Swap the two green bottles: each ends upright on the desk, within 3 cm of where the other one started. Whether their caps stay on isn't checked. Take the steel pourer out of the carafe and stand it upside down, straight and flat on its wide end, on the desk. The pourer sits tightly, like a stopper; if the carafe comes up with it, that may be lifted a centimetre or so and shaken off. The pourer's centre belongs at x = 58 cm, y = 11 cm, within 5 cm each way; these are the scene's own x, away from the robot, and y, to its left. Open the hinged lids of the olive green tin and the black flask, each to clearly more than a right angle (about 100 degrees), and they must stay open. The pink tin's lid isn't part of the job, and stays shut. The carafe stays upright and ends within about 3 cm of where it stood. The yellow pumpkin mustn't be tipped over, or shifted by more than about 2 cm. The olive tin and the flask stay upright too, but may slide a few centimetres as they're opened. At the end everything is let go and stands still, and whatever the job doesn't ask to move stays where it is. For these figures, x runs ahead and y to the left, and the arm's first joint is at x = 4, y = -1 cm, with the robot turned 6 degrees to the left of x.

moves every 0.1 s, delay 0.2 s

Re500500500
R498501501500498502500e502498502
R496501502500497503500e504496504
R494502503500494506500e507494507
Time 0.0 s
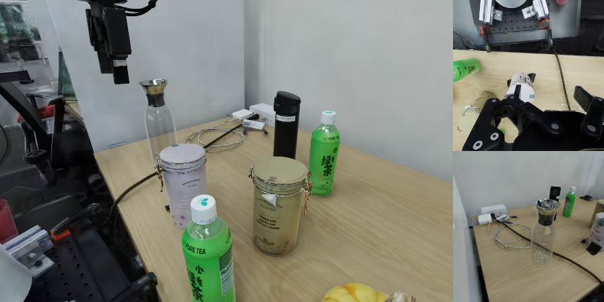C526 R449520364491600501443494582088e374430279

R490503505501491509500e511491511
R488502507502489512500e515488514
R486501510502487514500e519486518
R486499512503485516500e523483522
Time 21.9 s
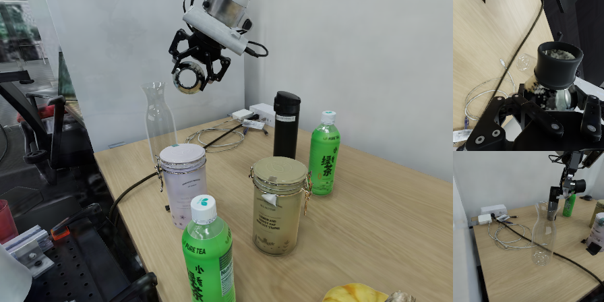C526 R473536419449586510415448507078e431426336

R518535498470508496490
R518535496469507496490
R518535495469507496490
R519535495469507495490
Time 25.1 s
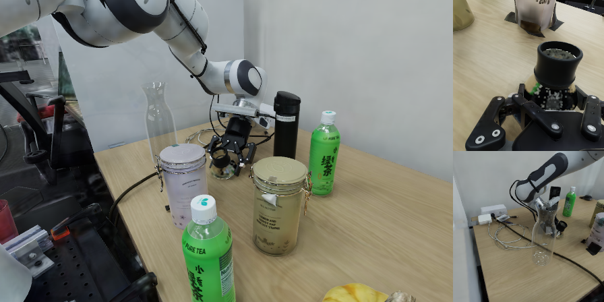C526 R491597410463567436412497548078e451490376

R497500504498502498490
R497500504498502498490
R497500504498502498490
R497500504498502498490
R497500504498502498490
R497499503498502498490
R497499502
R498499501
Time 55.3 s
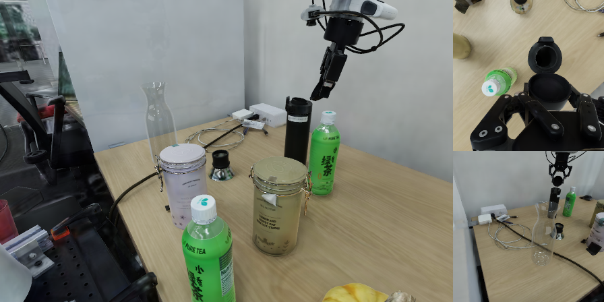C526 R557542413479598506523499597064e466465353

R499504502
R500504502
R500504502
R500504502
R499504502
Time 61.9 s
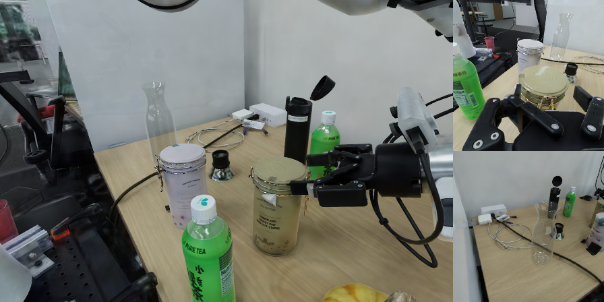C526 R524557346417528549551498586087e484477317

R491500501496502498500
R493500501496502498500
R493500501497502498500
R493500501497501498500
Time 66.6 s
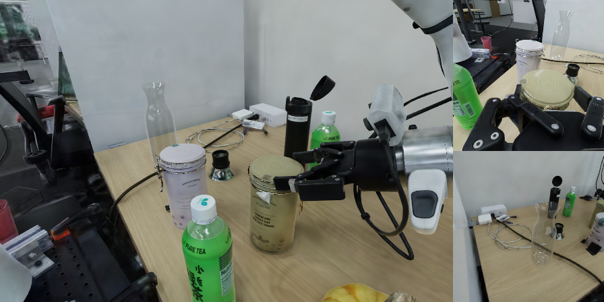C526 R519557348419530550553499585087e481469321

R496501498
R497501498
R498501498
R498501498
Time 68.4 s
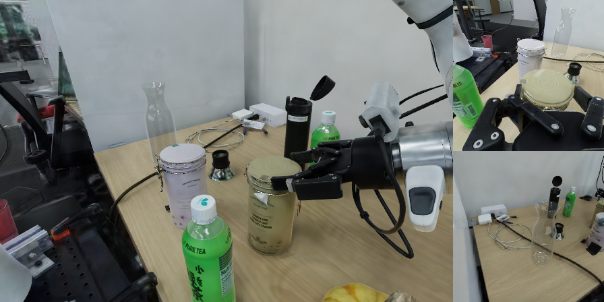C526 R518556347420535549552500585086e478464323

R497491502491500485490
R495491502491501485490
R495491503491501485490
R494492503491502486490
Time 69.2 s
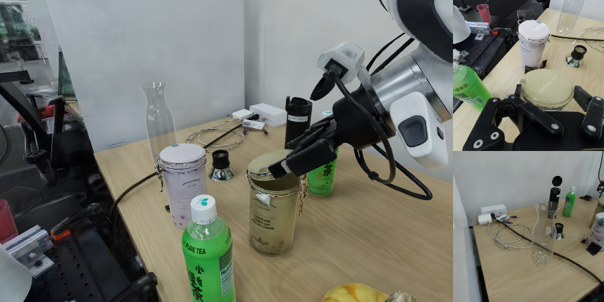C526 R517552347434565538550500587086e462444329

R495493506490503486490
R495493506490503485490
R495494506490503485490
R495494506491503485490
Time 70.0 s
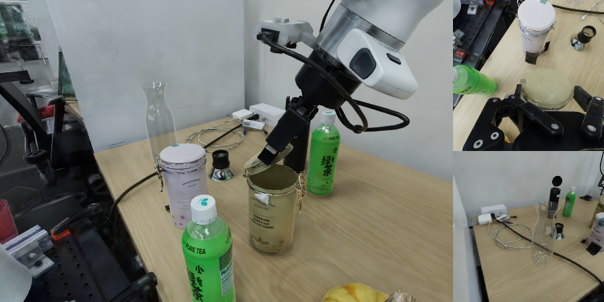C526 R514549349457587524549501587086e441427325

R495494506492504486490
R496495505492504485490
R496495505492504485490
R495495505492504485490
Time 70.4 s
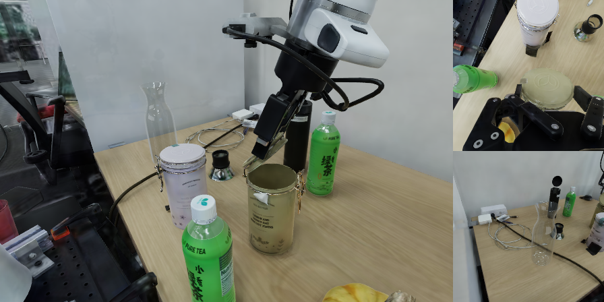C526 R513547350471594516549501587086e432422320

R495495506492504485490
R495496506492504485490
R495497506492504485490
R496497506492504485490
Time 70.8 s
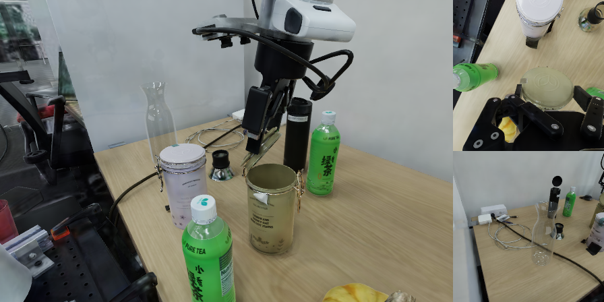C526 R511546351486599507549501587086e424419313

R496498506492505485490
R496499506492505485490
R496499505492505485490
R497500504493505485490
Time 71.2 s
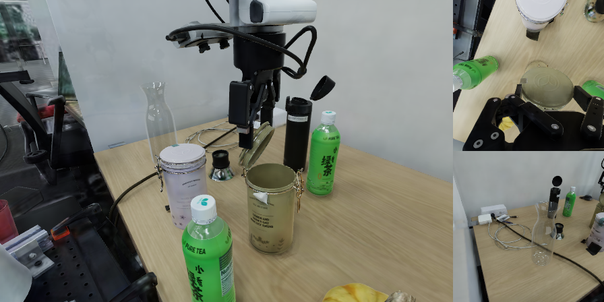C526 R509545352501600498548501588086e418418308

R498500503493505485490
R499501501493505485490
R500501501493506485490
R500502501493506486490
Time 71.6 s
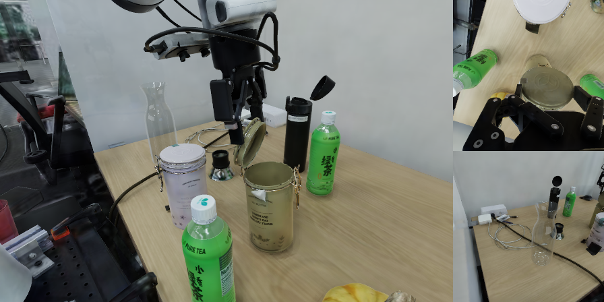C526 R506545354516598490548501588086e413418305

R500503501493506486490
R501504500493506486490
R501504500493506485490
R501505500493506485490
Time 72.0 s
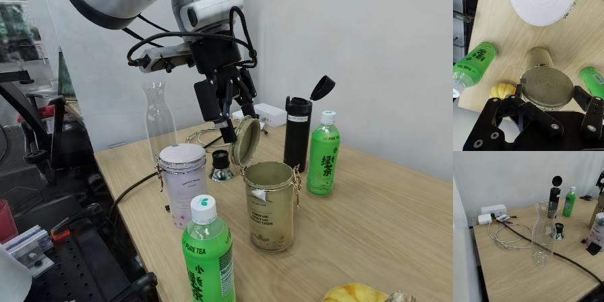C526 R504545355531593482548502588086e410417305

R500506500493506486490
R500507499492506486490
R500508498492507486490
R501509498492507486490
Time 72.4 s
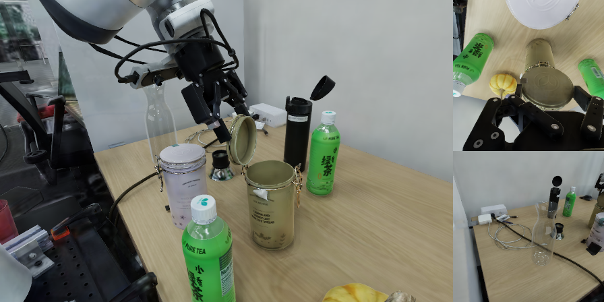C526 R503545357545586476547500588086e408417307

R503510497492507486490
R504510497491507486490
R505511497492507488490
R505511498493507490490
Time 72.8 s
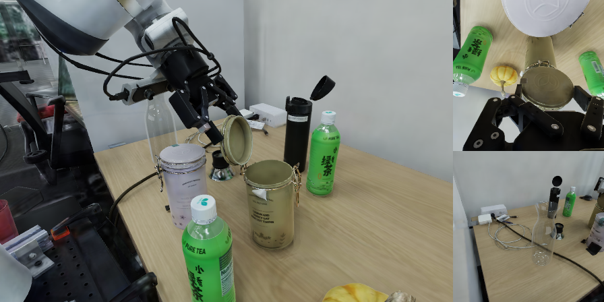C526 R500545358557576470547499588086e408417309

R506511498494506492490
R506510497496506494490
R507510497497506497490
R507510497498507498490
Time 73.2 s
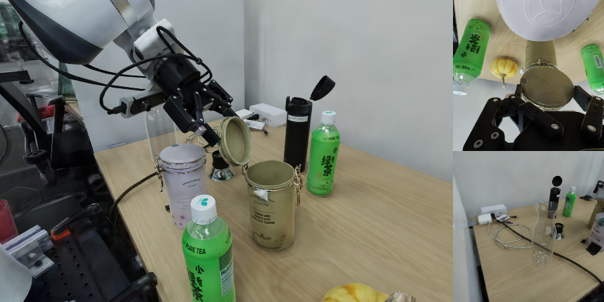C526 R500546358564569466547499588086e408417312

R507509497499507499490
R508509497499506500490
R508509497499506500490
R508509497499506500490
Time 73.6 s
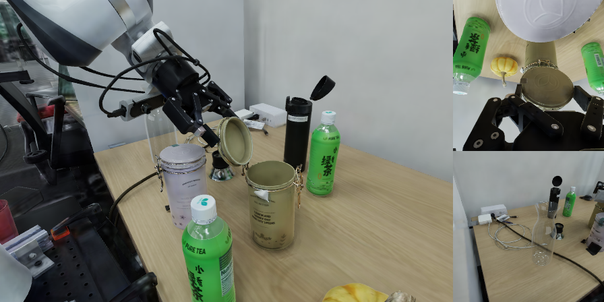C526 R500546358565568466548499588086e409417313

R508509497499506500490
R508509497499506500490
R508509497499506500490
R508509497499506500490
R508505496499506500490
R508500494499506500490
R508500494499506500514
R508500494499506500500
R508500494499506500500
R509500494499506500500
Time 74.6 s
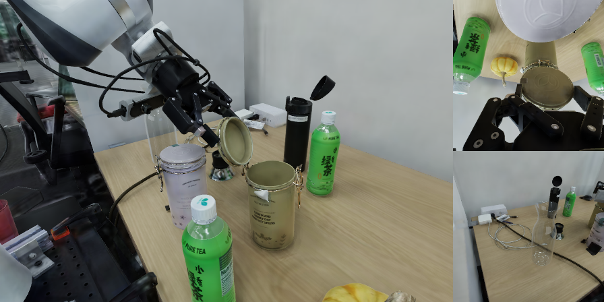C526 R500546358565568465548499588088e409417313

R509500496499506500500
R508499499499504500500
R508498501499503499500
R508498501499503499500
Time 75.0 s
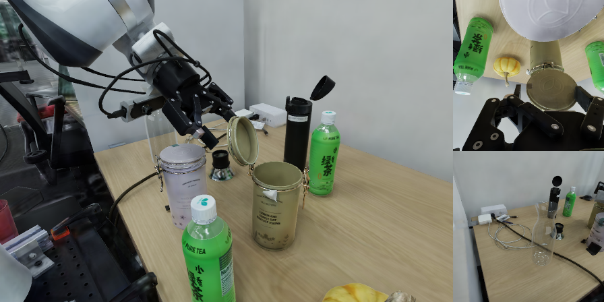C526 R500546356564568463550500587088e409417313

R508498502500503499500
R508498502
R506493503
R504489505
R498476508
R493464511
R489451514
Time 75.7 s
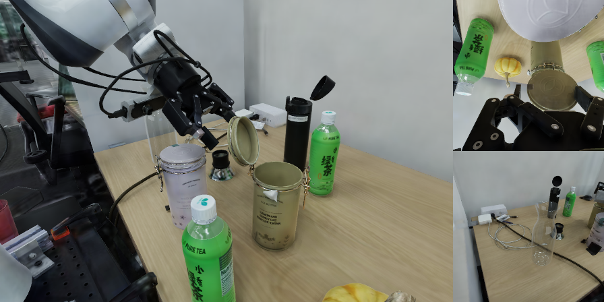C526 R500546356563568462552500586088e408417313

R486443515
R487445498504505502487
R489449480510511506487
R491458462515516510479
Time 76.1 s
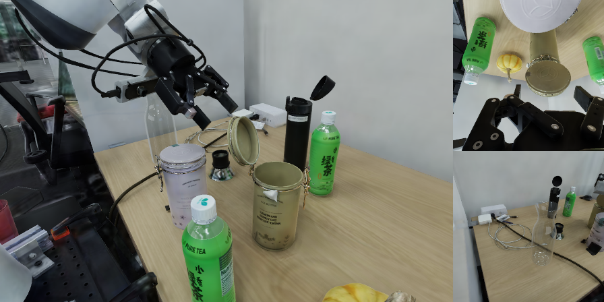C526 R496535360562569461553500585085e402418306

R492466450519519513488
R490475444522521514485
R489482443523522515494
R487489444523522515500
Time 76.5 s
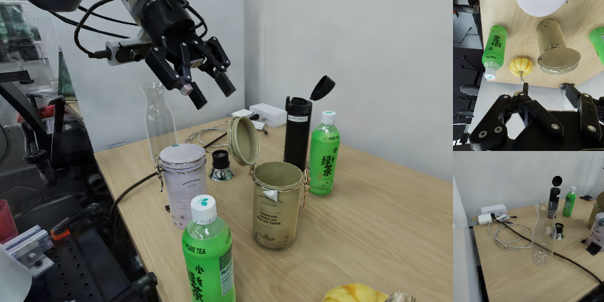C526 R495526348545581463569494572063e393420294

R487494446523522515500
R487503447523522515500
R487509448523522515500
R488517451521521514500
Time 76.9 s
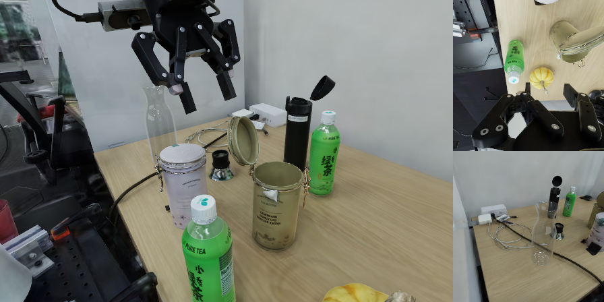C526 R492525332523594475585493552060e385424283

R489522455520520513500
R492523464517517511500
R495521472514514508500
R500516483510509505500e505499498
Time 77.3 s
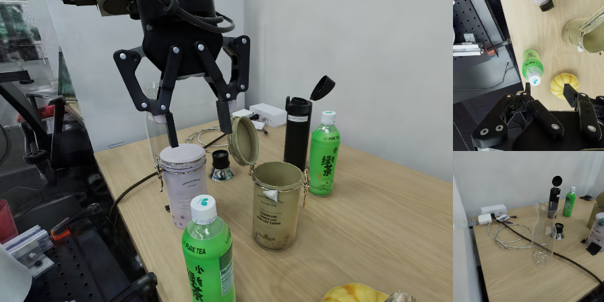C526 R489531317505600491595498532060e381427279

R503513490507506502500e507497500
R505508496504503501500
R506504499
R506501500
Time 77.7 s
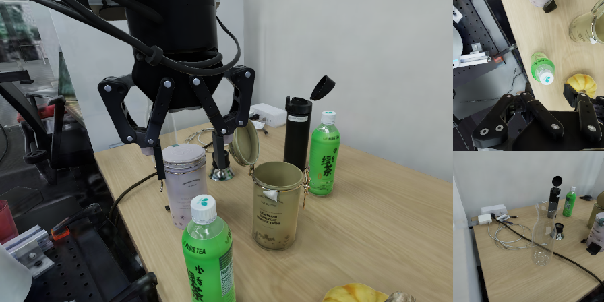C526 R487536312500600499597500524060e381427278

R506500501
R506499501
R507499501
R507499501
R507499501
R506499501
R506499501
R506499500
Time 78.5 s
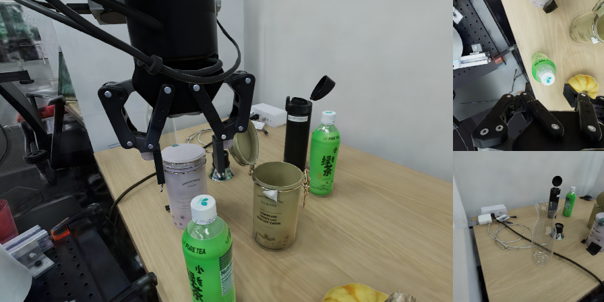C526 R487536312500600500597501524060e382427278

R506499499
R505499499
R505499499
R505498499
R505498499
R505498499
R505498499
R505498499
R505499498
R504499498
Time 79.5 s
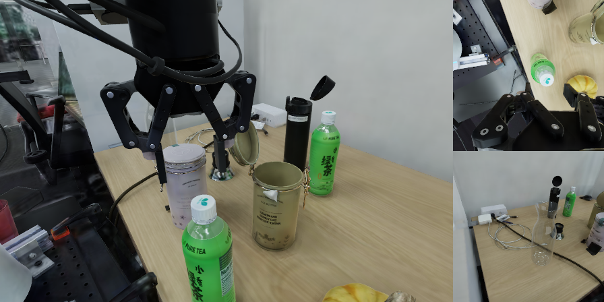C526 R488537313500600500597500524060e382427278

R504499498
R503499498
R502499498
R502499498
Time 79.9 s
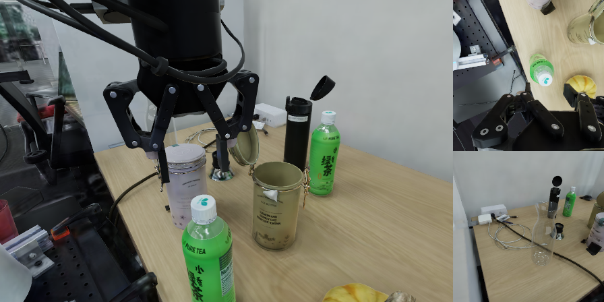C526 R488537313500600501597500524060e382427278

R502499498
R502499498
R502505499
R503511501
R502519501
R501525502
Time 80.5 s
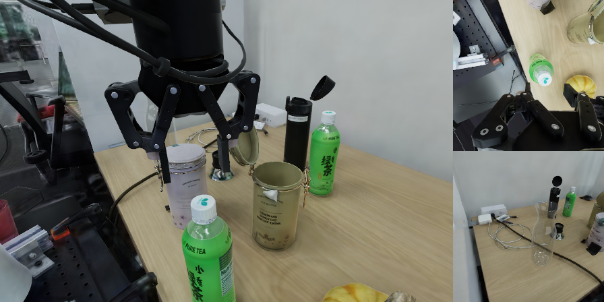C526 R489537313500600501597500524060e384426279

R499527503
R498522503
R498518503
R499515503
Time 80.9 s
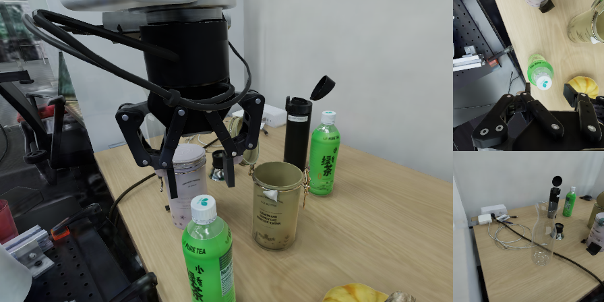C526 R490543313500600501597500523060e387424281

R498513503
R498513503
R498512503
R498512503
